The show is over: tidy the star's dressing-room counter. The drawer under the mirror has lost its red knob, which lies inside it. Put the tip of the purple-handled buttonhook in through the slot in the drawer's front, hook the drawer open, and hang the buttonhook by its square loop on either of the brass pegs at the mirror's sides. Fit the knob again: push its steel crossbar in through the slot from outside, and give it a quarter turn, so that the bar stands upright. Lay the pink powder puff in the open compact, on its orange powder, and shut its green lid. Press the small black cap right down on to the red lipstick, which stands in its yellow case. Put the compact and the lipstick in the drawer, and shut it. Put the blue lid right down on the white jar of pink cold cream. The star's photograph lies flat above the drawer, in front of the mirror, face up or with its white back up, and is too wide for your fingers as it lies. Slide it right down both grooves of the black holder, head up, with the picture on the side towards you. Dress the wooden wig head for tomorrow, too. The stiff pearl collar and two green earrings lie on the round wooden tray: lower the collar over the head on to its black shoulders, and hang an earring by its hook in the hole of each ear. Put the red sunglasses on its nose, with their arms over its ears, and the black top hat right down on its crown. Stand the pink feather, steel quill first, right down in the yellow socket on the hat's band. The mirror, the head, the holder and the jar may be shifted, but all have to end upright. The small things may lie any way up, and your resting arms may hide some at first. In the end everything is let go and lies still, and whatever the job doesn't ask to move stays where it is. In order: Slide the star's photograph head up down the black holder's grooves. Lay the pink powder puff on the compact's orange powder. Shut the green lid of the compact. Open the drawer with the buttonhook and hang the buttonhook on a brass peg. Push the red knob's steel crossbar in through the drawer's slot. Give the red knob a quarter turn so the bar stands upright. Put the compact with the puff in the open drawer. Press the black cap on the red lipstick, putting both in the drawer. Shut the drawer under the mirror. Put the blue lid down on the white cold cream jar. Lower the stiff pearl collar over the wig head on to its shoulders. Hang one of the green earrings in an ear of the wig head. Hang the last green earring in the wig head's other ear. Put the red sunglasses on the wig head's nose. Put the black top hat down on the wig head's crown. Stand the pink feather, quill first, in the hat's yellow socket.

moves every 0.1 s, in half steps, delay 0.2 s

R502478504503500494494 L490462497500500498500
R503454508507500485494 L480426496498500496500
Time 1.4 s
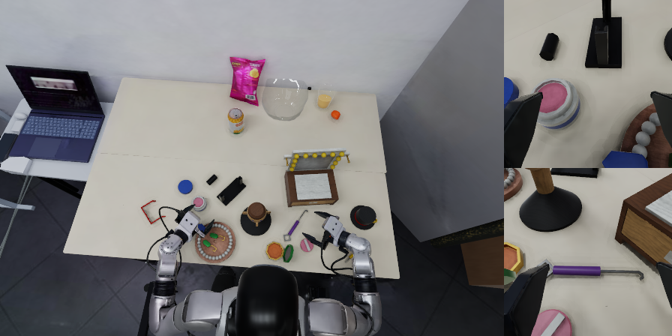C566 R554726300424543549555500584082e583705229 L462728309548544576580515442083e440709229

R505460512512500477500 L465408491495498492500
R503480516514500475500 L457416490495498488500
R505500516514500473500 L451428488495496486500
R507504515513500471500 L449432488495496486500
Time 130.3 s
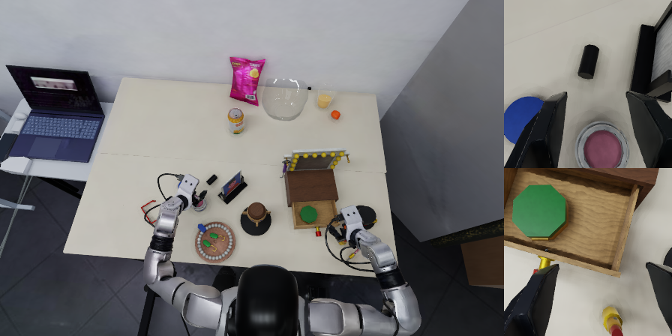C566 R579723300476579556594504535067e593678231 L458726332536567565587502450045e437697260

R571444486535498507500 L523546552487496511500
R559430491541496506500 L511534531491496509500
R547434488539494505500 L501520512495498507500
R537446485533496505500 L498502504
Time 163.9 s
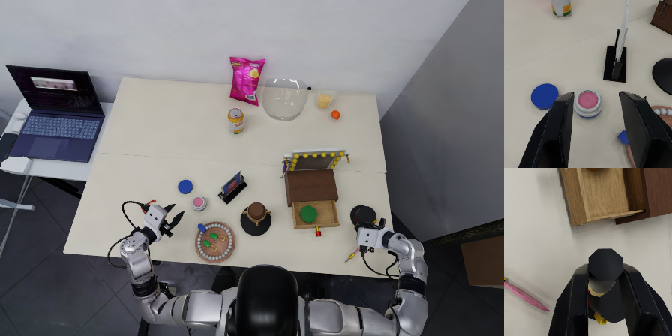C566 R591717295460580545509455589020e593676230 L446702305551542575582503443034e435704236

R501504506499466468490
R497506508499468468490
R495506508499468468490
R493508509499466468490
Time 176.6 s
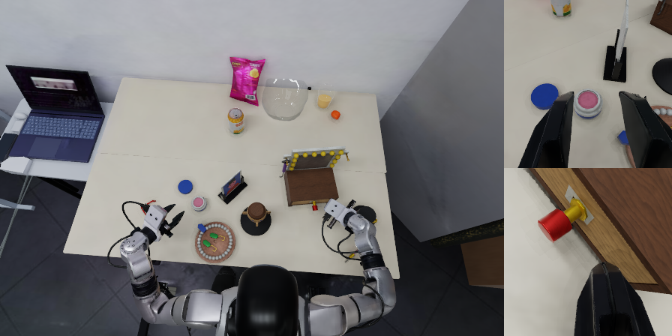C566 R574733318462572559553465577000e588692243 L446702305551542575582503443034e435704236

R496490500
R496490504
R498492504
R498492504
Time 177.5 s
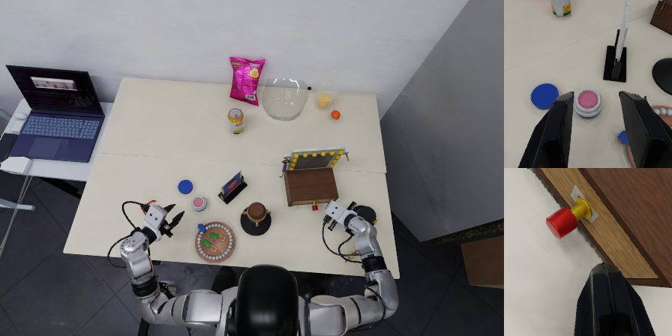C566 R574732316462571559553465577000e589692241 L446702305551542575582503443034e435704236

hold
hold
hold
R505484484498500502500 L490516523490492505539
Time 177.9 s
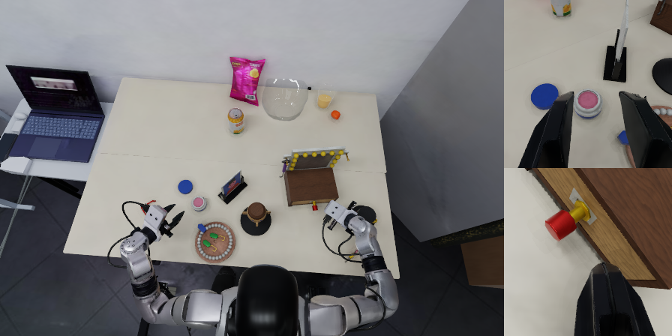C566 R573732317462571559553464577000e589691241 L446702305551542575582503443034e435704237

R507466469498500504500 L482534548483486508539
R507460465501502506500 L477542556479482510526
R506458471503506514500 L477558552479482510508
R510458475506514520500 L474566550479482510500
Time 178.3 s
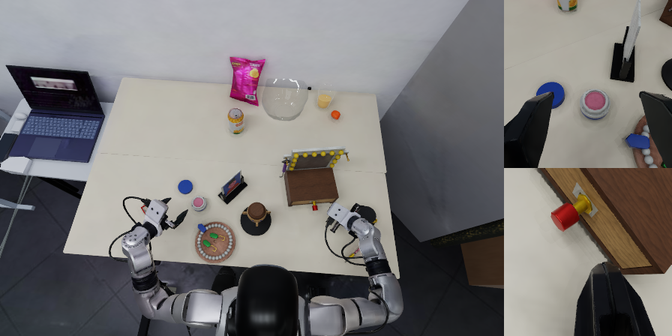C566 R575729313462571559554466577000e590689238 L444704310547547575584502446069e435703240

R516454476506518524500 L474570550479482510500
R514452479508518525500 L476572548481484512500
R516450480510518525500 L478574546481486512500
R518450480510518523500 L478574544483486512500
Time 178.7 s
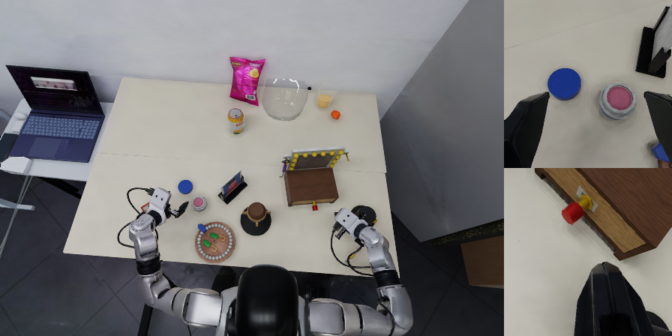C566 R578724307460567562563472572000e592684231 L441714320537558573589501455073e435702248

R518448480510518523500 L482578542483486510500
R520446480510518523500 L483582538485488509500
R520448480510518523500 L483578538485490509500
R515464489507512515500 L488552523491494507500
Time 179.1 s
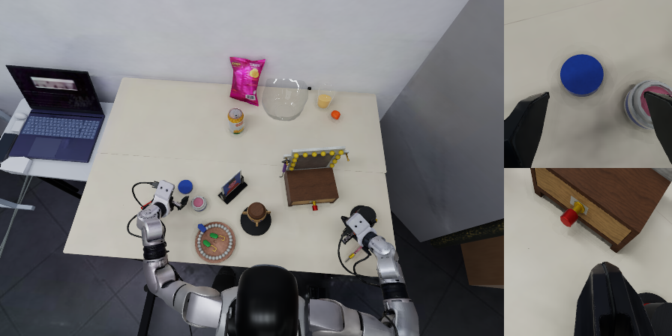C566 R581718302458560569575479563000e592681224 L438727328527567569593501462073e438702255

R517466484506514518500 L495526510494498505500
R520468476504516520500 L500506504
R521468470502518522500 L503500506
R515474483503510514500 L505496506
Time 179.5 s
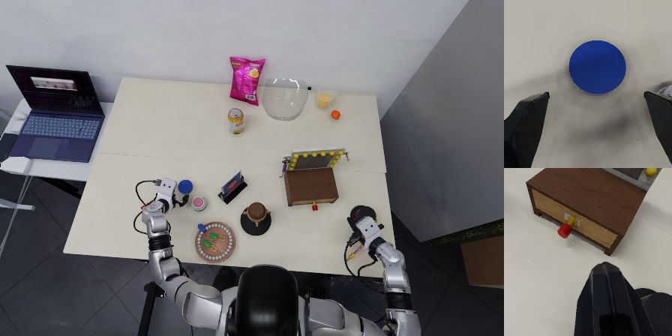C566 R584711299458552575582485556000e591681219 L436735331523571566594502466073e440702260

R513478487503508512500 L505494508
R513484485501510512500 L505494506
R515486483499512512500 L504496504
R511488485501508510500
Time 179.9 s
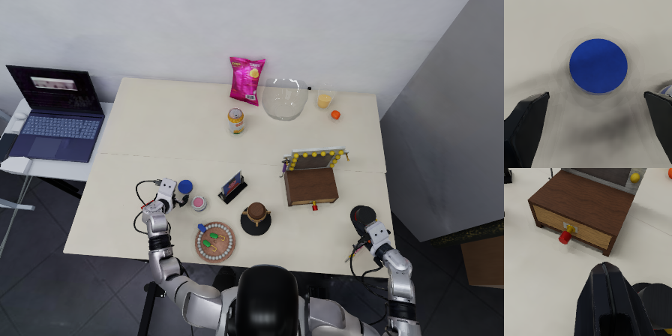C566 R586707296459547578586492550000e590681214 L436735331522572566594502466073e441702260

R511488487501508510500
R513492485501508510500
R513492485499508510500
R511494487499508508500
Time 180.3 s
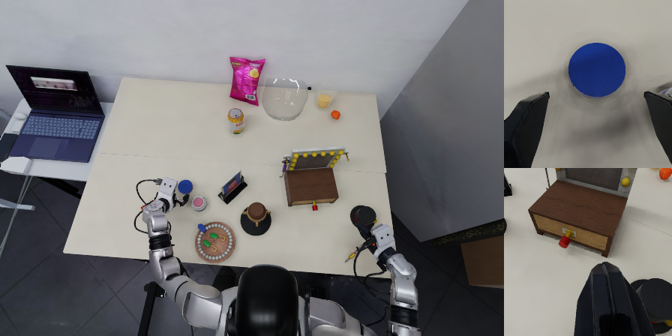C566 R588704294460543581589496546000e589682212 L436735331523571566594503465073e441702260

R507498489498506504500
R505502492
R505504493
R506506495
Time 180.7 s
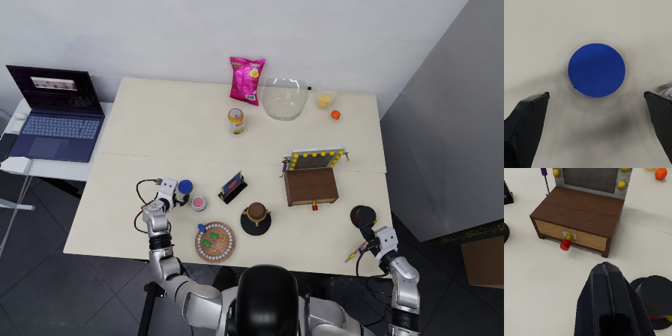C566 R588702293461542582590499543000e588682211 L436735332523571567594503465073e441702260

R506506495
R504506496
R504504498
hold
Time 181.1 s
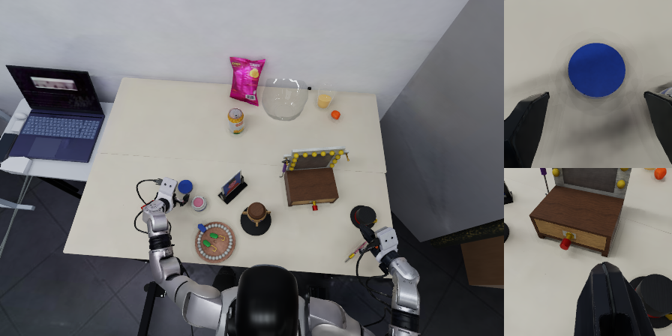C566 R589703292461542582590499543000e588682210 L436735331523571567594503465073e441702260

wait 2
L505516516
L513532531
L513538535
L508536527
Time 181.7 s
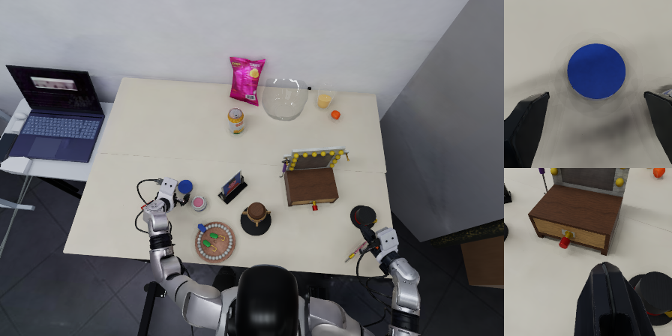C566 R589703292462542582591500542000e588682210 L437736333523571567594502465073e442702261

L504528520
L506522518
L503514510
L502508504
